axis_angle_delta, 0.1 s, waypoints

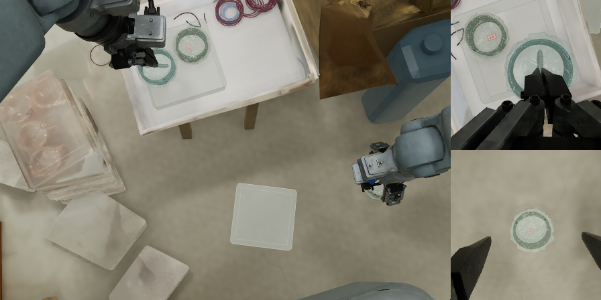R 250 -334 132, 0 0 -100, 100 -8 0, 87. L 514 59 451, -10 -33 -94, -96 29 0, 3. Camera 139 45 1330, 22 -6 -97, -29 -96 0

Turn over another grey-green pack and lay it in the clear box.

right position: -0.3 -1.1 -1.9; rotation: -0.02 0.00 -1.00 1.9; gripper: 8.8
left position: 2.2 -0.3 -0.7; rotation: 0.00 -0.01 -1.00 5.0; gripper: 0.0
